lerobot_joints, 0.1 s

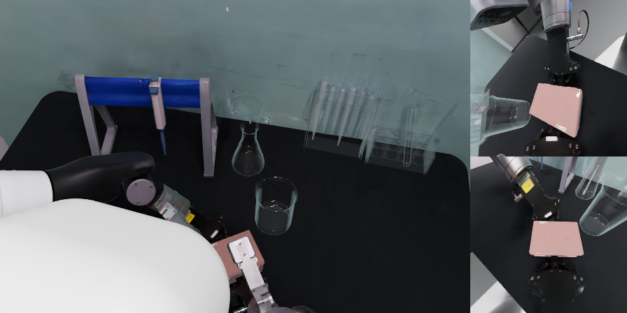R joints 11 38 -54 -115 43 40 -25, 359 -11 21, 58 44 -69, 64 -77 4, 0. L joints -70 38 101 -73 -9 -22 -32, 444 51 24, 7 -70 -71, -73 45 -52, 0. Camera -31 -109 983, 59 17 -79, 28 -96 0
{"right_j1.pos": 10.9, "right_j2.pos": 37.6, "right_j3.pos": -54.0, "right_j4.pos": -114.9, "right_j5.pos": 43.1, "right_j6.pos": 39.7, "right_j7.pos": -25.4, "right_grip.pos": 0, "left_j1.pos": -70.0, "left_j2.pos": 38.4, "left_j3.pos": 101.4, "left_j4.pos": -73.5, "left_j5.pos": -8.9, "left_j6.pos": -21.9, "left_j7.pos": -31.6, "left_grip.pos": 0}

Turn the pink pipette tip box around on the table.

{"right_j1.pos": 14.0, "right_j2.pos": 44.9, "right_j3.pos": -56.8, "right_j4.pos": -115.1, "right_j5.pos": 38.0, "right_j6.pos": 35.1, "right_j7.pos": -16.5, "right_grip.pos": 0, "left_j1.pos": -67.7, "left_j2.pos": 41.4, "left_j3.pos": 100.7, "left_j4.pos": -79.9, "left_j5.pos": -14.3, "left_j6.pos": -14.5, "left_j7.pos": -30.0, "left_grip.pos": 0}
